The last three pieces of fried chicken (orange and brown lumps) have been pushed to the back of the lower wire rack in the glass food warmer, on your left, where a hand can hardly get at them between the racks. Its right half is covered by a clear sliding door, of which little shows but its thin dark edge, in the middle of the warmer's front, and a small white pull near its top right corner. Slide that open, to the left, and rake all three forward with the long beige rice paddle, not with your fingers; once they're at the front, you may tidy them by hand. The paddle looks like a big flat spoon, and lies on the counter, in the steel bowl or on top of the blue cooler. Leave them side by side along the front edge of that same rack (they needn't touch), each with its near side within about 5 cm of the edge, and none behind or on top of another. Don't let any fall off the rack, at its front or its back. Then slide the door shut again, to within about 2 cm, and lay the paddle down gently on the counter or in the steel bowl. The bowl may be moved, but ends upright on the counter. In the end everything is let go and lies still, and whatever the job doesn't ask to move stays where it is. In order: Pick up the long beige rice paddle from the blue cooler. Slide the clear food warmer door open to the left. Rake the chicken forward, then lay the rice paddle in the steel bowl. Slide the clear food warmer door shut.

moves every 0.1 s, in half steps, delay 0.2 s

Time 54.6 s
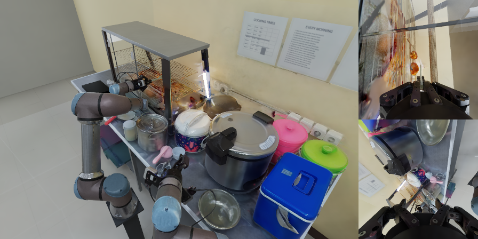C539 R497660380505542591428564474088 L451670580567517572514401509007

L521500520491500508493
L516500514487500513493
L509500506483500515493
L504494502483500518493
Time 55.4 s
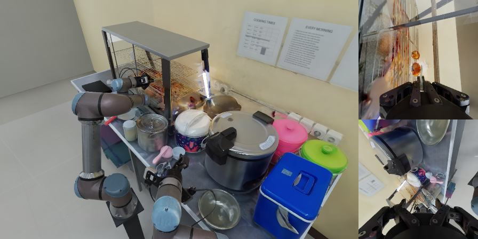C539 R497660380505542591428564474088 L454670583566527570522404517008

L477494474494500506492
L472490470493500507492
L469486469491500508491
L468484468491500508491
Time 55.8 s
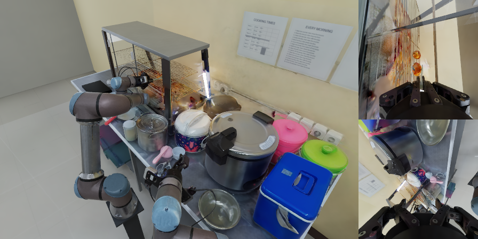C539 R497660380505542591428564474088 L452669580565531569525405520009

L474488474493500507491
L474490474493500507491
L473490472494500506491
L478492476493500504491
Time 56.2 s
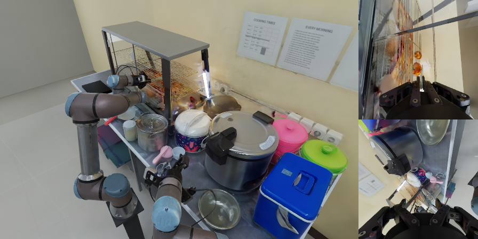C539 R497660380505542591428564474088 L449667577564535568527406523009

L475494475
L473496472
L479498478
L474498474
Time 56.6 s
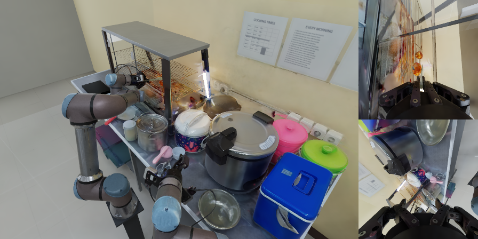C539 R497660380505542591428564474088 L447666574563538568529408525009

L473500472
L472500470
L472500470
L473500472
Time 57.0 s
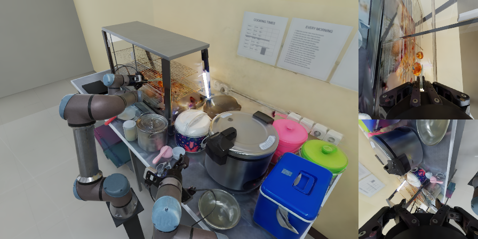C539 R497660380505542591428564474088 L444666571563538567529408525009

L474500474
L475500475
L478500476
L480500479
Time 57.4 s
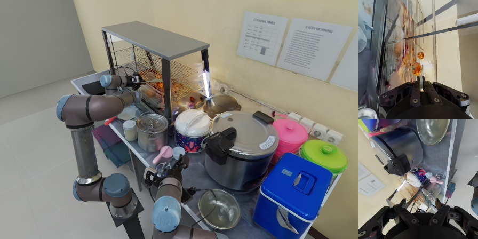C539 R497660380505542591428564474088 L440666567563539567529408525009

L483502480
L485502483
L486502485
L487500487
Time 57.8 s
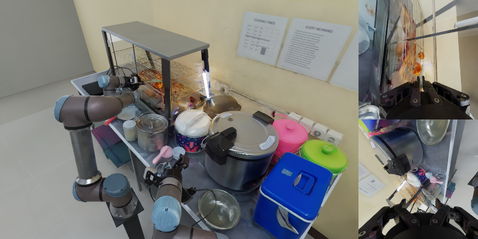C539 R497660380505542591428564474088 L438666565563539567529408525009

L487500487
L488500488
L489500490
L493494493503500498491
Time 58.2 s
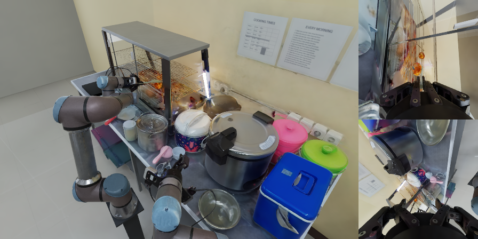C539 R497660380505542591428564474088 L437666563563539567529408525009

L495488496507500493491
L498482497513500490491
L499478498515500486492
L500484500513500490492
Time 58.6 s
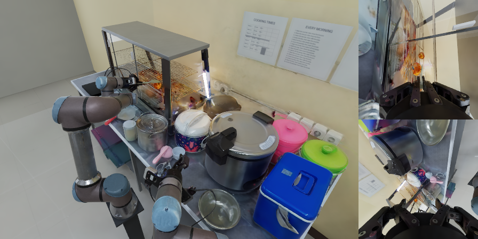C539 R497660380505542591428564474088 L436665563564536568528407524007

L500486500507500493493
L500492500
hold
hold
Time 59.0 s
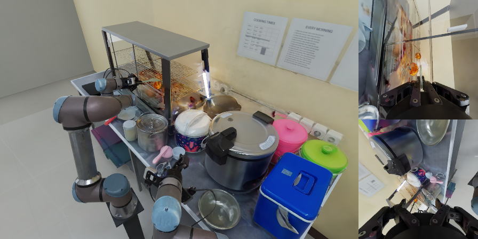C539 R497660380505542591428564474088 L436663563565531570524405519007

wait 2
L498502513502500499493
L499504524
L496506535503500498493
L495508541
L495508545505500497493
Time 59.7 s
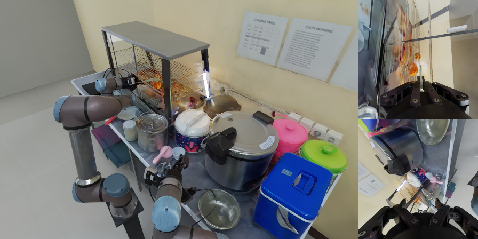C539 R497660380505542591428564474088 L436663564565530570523405519007

L493508546
L494508548504500495493
L493508549
L495506541
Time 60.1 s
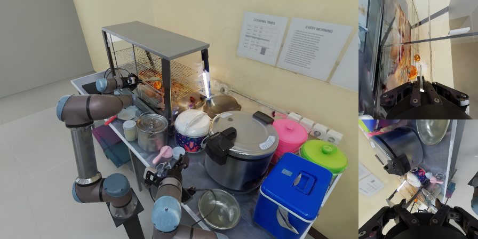C539 R497660380505542591428564474088 L435664570565528570522404517007

L495508541503500498493
L495508541
L494508544503500498493
L495508545505500497493
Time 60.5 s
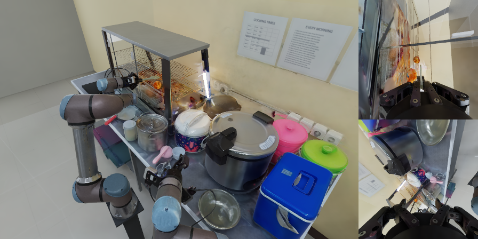C539 R497660380505542591428564474088 L434665575566526571521404516007

L493508546
L494508548
L494510548502500496493
L493510549502500496493
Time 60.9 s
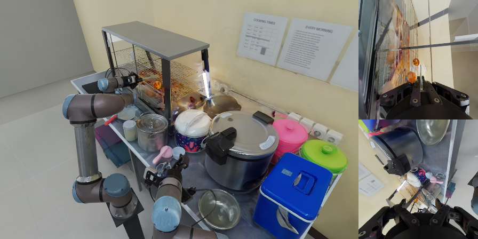C539 R497660380505542591428564474088 L434666579566524571520403515007

L495508541
L495508541503500498493
L495508541503500498493
L497506533
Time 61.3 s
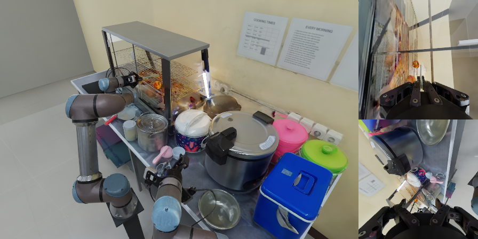C539 R497660380505542591428564474088 L433667586567523571518403514007

L499506533503500498493
L500506535
L507506538502500496493
L512508539
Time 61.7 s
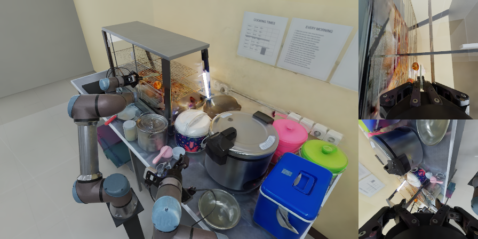C539 R497660380505542591428564474088 L432668590567521571518402513007

L521508541502500496493
L527508540
L523506530
L525504529
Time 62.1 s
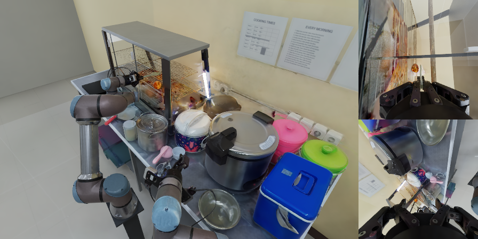C539 R497660380505542591428564474088 L434669594567520572516402512007

L527504528
L526502526499500503493
L526502526496500505493
L520502521492500510493
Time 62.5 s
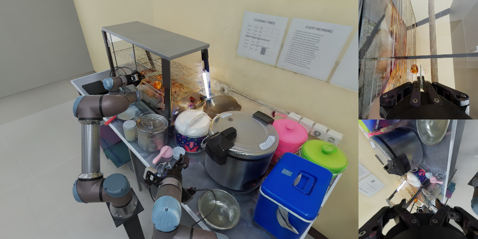C539 R497660380505542591428564474088 L436669597567519572516402511007

L513504513487500513493
L509502506483500515493
L506496501481500519493
L499494494485500514493
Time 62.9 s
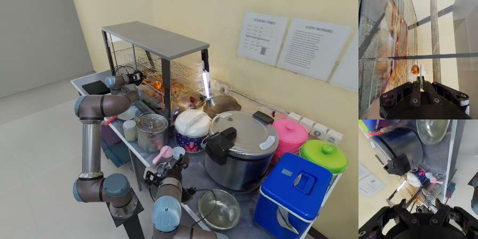C539 R497660380505542591428564474088 L438671600566523571519403515007

L494498490490500511493
L487498482493500507493
L482500478496500505492
L476498472494500506492
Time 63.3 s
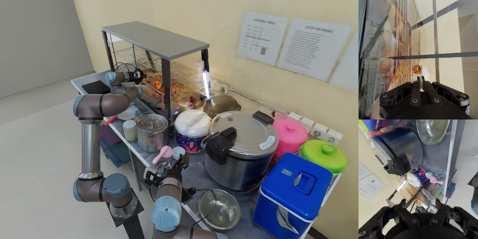C539 R497660380505542591428564474088 L439670600565531569524405520007

L469496469494500506492
L468492468493500507492
L466492464491500505492
L473494472493500504492
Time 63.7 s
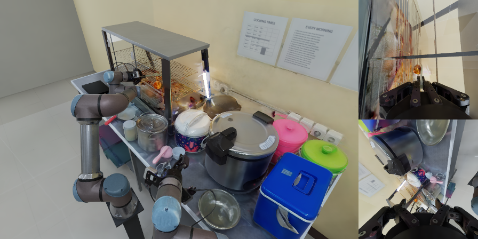C539 R497660380505542591428564474088 L436669597564534569527406522008

L473494472493500504492
L472496470495500503492
L478498476
L474498474
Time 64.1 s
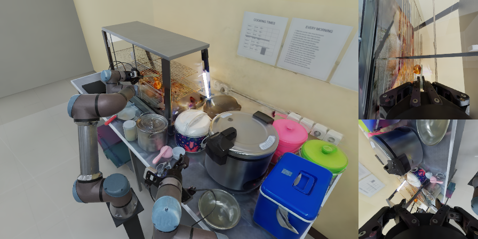C539 R497660380505542591428564474088 L433668594564537568528407524008

L473500472
L469500469
L467500466497500502492
L473500472
